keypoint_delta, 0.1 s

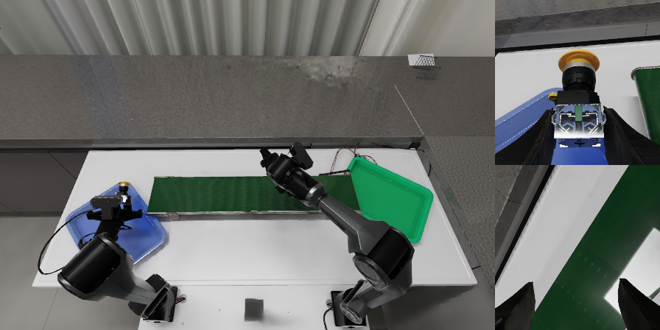R 83 684 444, 1 84 54, 54 44 -71, 62. L -423 778 397, -12 39 91, 99 12 8, 35. Camera 907, -1 82 57, 100 1 0

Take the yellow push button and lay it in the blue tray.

R500500500497498503503502497 L487522484456506491524517494
